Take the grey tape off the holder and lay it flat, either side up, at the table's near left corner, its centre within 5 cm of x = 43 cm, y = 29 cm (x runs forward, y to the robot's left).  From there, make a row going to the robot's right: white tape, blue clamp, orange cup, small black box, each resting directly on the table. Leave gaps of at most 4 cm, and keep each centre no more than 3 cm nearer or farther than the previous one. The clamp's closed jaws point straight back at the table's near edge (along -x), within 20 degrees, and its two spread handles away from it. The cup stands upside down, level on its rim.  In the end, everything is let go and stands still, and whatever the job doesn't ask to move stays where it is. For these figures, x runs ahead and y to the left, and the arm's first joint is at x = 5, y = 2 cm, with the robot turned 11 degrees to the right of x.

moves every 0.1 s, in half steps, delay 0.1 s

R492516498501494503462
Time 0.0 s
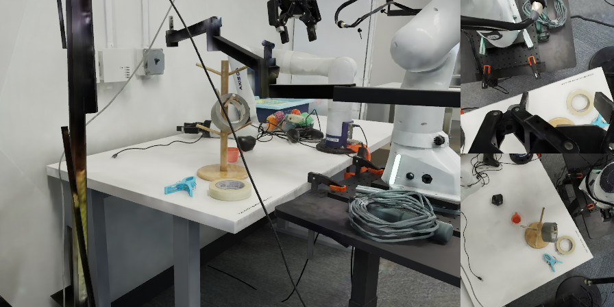C514 R542502516521596481418507443088e634427476

R483532498501486503462
R469558495501476507465
R459578492501468507476
R455588490502464510485
R454592489502462510495
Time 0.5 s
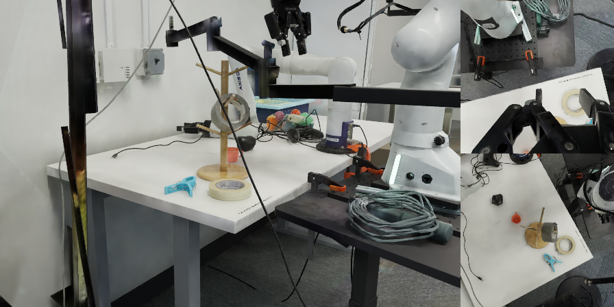C514 R537513515520597485427505432050e631426478

R453590491501460512500
R453590491499460511500
R465564493501472507500
R465564493501472507500
R460568495500468509500
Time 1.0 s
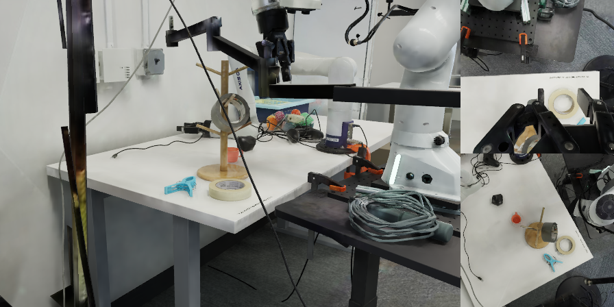C514 R529528513517598489442501419050e625423483

R455578495502462510500
R469562495501472507500
R466566496501470507500
R462570498503468508500
R456580497504462509500
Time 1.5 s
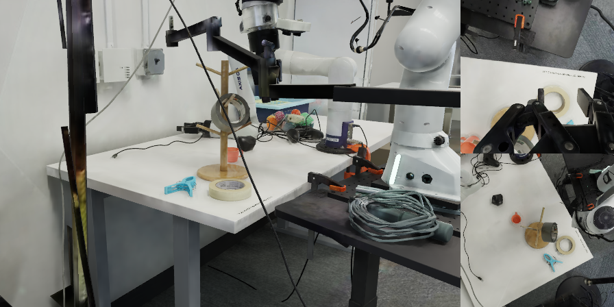C514 R523538512514599492455499410050e618421487

R468562497503470506500
R466566496503470506500
R461570498503468508500
R454580497502462510500
R466562496501470507500
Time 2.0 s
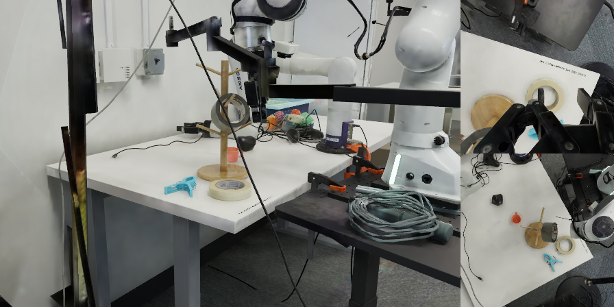C514 R516553511510599496475498403050e607421494

R464568495501470507500
R460570495503468508500
R452580493503462511500
R463562492501470507500
R463562492499472506500
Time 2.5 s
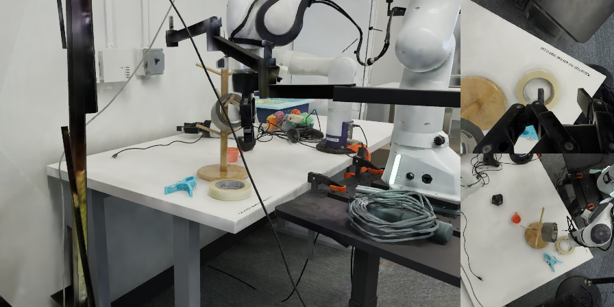C514 R511564510506600498491499400050e596422500

R463556494499474506500
R459552497501474507500
R459548497501476507500
R463542497500480504500
R469532499500484504500
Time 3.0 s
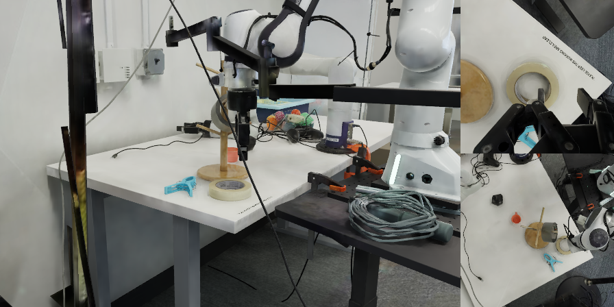C514 R507574508503600499507499400050e586425507

R471524503500488504500
R472520506500490504500
R474518507500492504500
R475518505500492504500
R475518505501490503500
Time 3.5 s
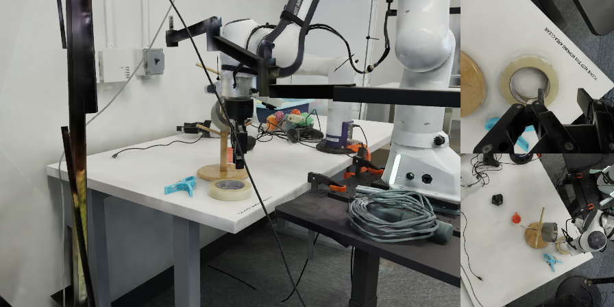C514 R505578508502600499512499401050e581427510

R476518503501490503500
R478512504501494503500
R480506503
R484502505
R484500505
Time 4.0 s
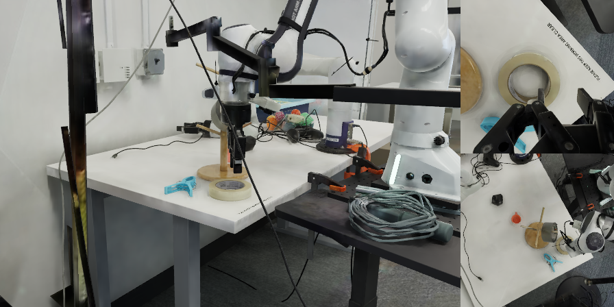C514 R504580508502600499514498401050e579428512

R486498506
R487498504
R489500503
R493500501
R496502500
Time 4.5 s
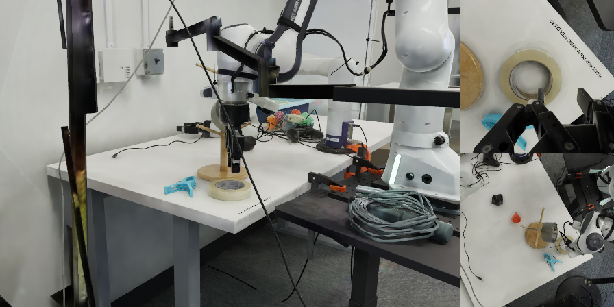C514 R502580508500600499516499401050e578428512

hold
hold
hold
hold
hold
R500528496
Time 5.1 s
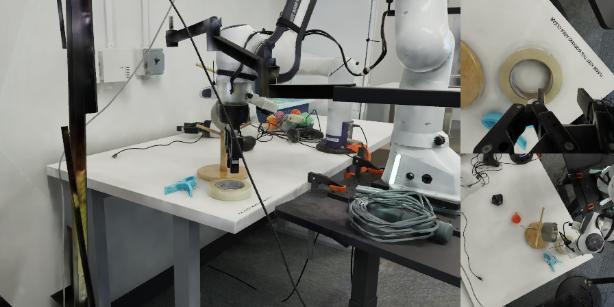C514 R502580508500600499515499401050e576429512

R498556490
R498580490
R498592490
R497572494
R495554497
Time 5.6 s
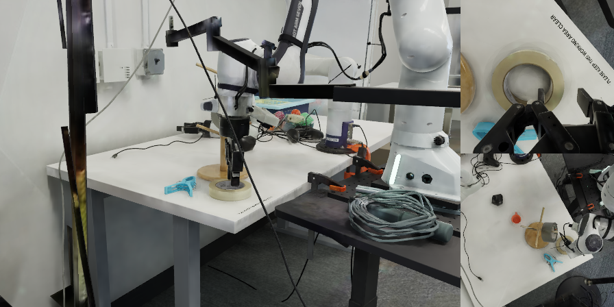C514 R502593507500600500515500401050e569434515

R493538501
R493524501
R493516501
R496506500
hold
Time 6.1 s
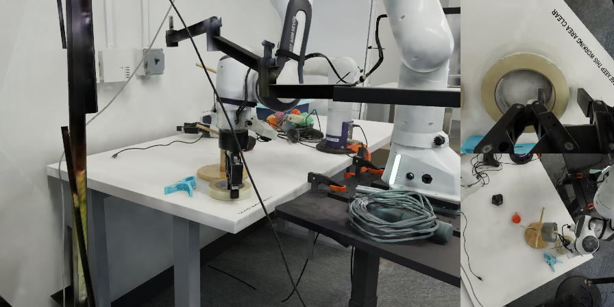C514 R502597507501600499515499401050e564438516

R497500501502500501460
R497502501502500501460
R498502499500500500460
R498500499500500500464
R500500500500500500474
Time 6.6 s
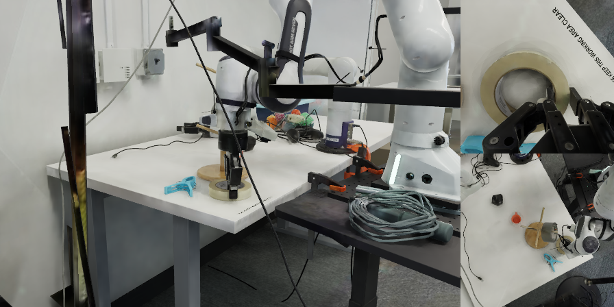C514 R501597507500600500515500401021e564438516

R500500500500500500479
R500500500500500500479
R500500500500500500479
R500482500
R500466500
R500448500
R502432501
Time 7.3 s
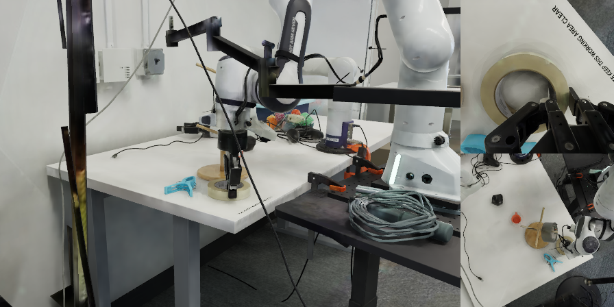C514 R500596507500600500515500401021e564437516

R509438505
R514452507
R521468507
R525480504
R525484504
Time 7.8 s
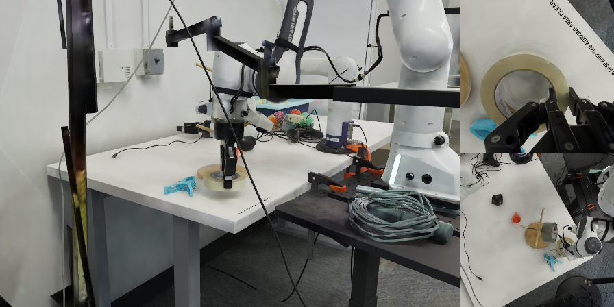C514 R498590507498600500514501401021e568434515

R525484504
R521484504
R513486505
R508490502
R503496499
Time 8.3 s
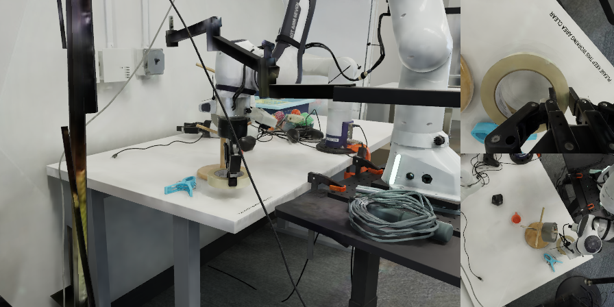C514 R502588507500600500515500401021e570433515

hold
R496504498
R496504500
R496504500
R496504500
R496504500
R496504500
R496504500
R496504500
R496504500
R496504500
R496504500
R496502500
R496502500
hold
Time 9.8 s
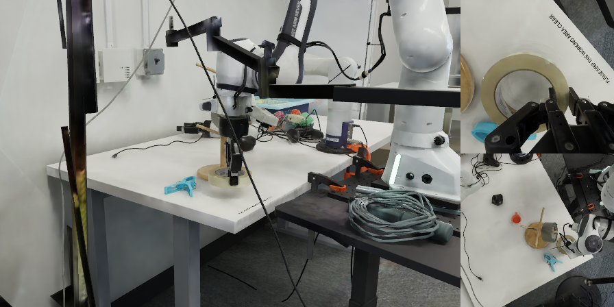C514 R502588507501600500515500401021e571433515

hold
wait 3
R520500508
R539500516
R567502528
R585500535
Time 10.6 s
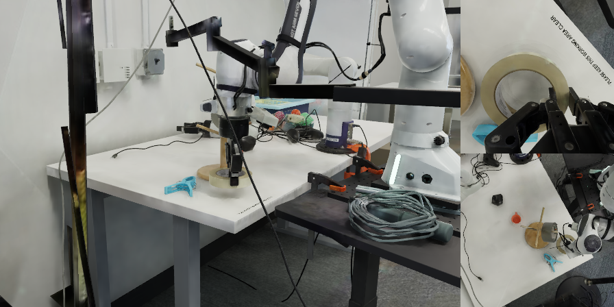C514 R505590509502600499515499401021e572432515

R592496536
R586488534
R563484522
R548492516502498505490
R539500511502498505490
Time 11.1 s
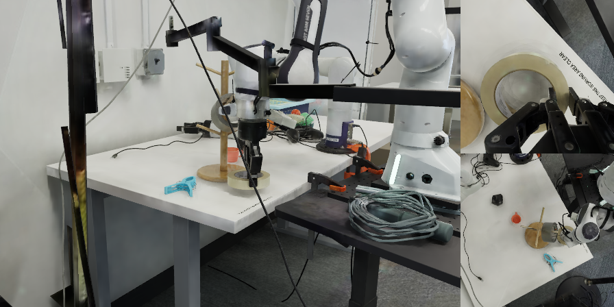C514 R516591514502600499514498401021e574431517

R535508511
R531512509
R525510504503496504490
R517512498
R511514492
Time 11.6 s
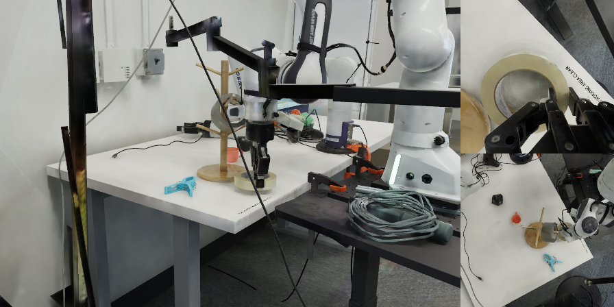C514 R520594517501600499515499401021e574431517

R507516490
R506514488
R504514488
R503512490
R500508491
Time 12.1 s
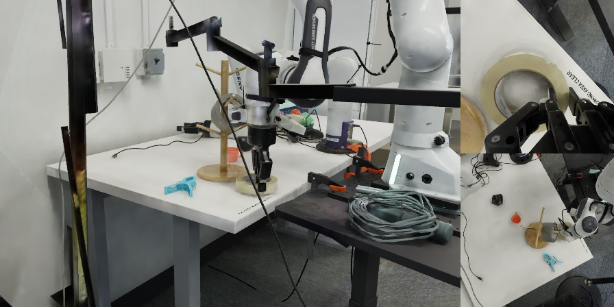C514 R521596517501600499516499401021e572432517

R500504491
R498502490
R497500492
R497500492
R499500493
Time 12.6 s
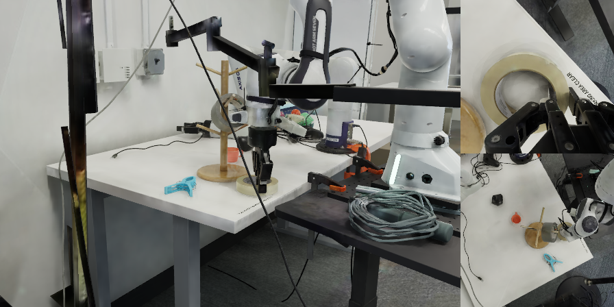C514 R521597516501600499516499401021e571433517

R500500496
hold
hold
hold
hold
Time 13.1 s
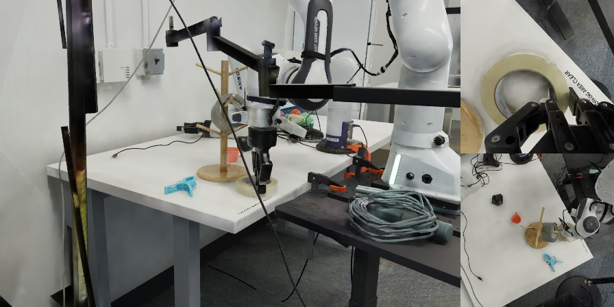C514 R520597516500600500515500401021e571433517

R503504499
R503506499
R503506499500500500519
R501502498500500500519
R501502498500500500519
R503502499500500500511
R503486499
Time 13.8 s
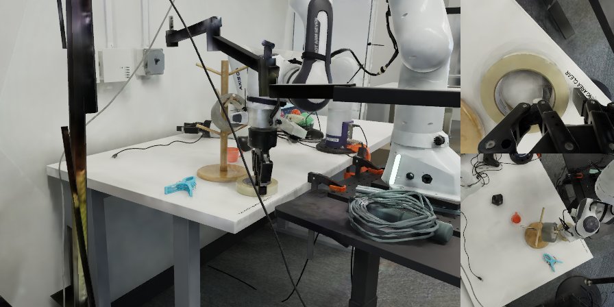C514 R520597516500600500515500401040e572433517

R503470499
R503432499
R505396503
R511376513507492495500
R520372522514486494500
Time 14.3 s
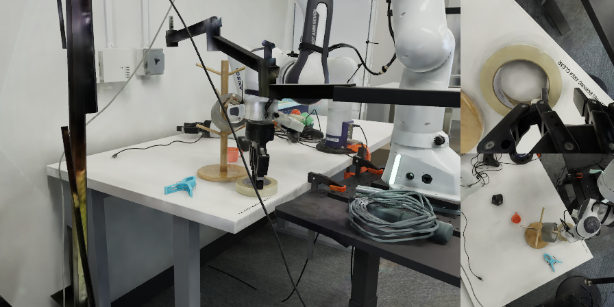C514 R517588514499600497513498401040e578429514

R525394526526476489500
R525416526536468487500
R523434530540464485500
R517444532542464484500
R509448534544466485500
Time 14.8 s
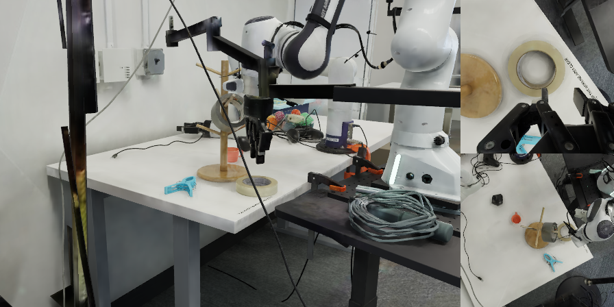C514 R519573517503598519535516408040e593422503

R499446533544466485500
R495444531544466485500
R491444531544464485500
R491442529546464486500
R491442527546464486500
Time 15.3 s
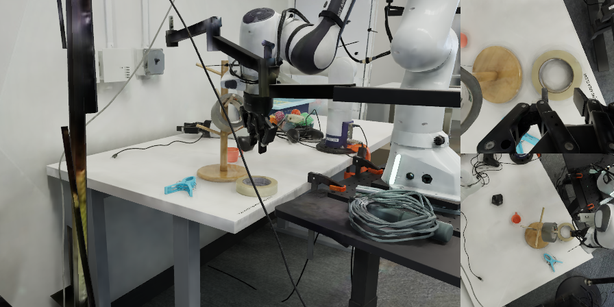C514 R518567521504591541555533423040e596422498

R492442525546466486500
R490440524546466486500
R490440524545464487500
R490440524545464487500
R490440524545464487500
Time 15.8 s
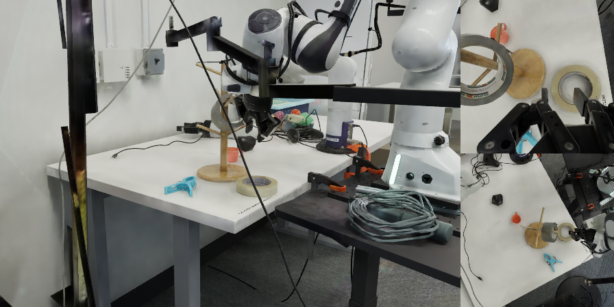C514 R515559525498577564574544449040e597422495

R490438524548464486500
R491438522548464486500
R491440522546464486500
R493442521546466486500
R497444523544466485500
